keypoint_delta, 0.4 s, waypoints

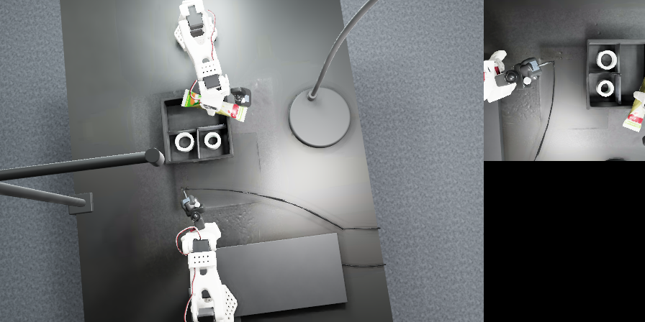R -71 1161 303, -2 100 -2, 27 2 96, 24. L -98 1159 2, -3 97 22, 90 -7 42, 50. Camera 1241, 0 99 14, 100 0 0

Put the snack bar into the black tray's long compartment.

R451505493517501507492499501 L501500500502498504495500499
